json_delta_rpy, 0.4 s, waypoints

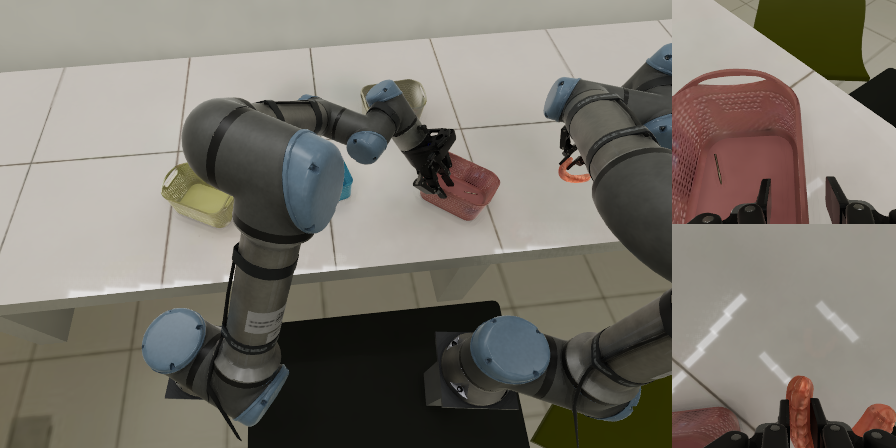R 460 -545 174, 7 9 -99, -66 -74 -12, 18. L 431 -264 93, -31 -59 -74, -84 53 -8, 40. Camera -160 -6 940, 49 3 -87, 3 -100 -1

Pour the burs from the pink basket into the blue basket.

{"right": {"position": {"x": -0.3, "y": 0.2, "z": -0.4}, "grip": 0.00}, "left": {"position": {"x": -3.6, "y": -4.3, "z": -20.3}, "rotation": {"roll": 0.0, "pitch": 0.4, "yaw": 0.0}, "grip": 0.01}}
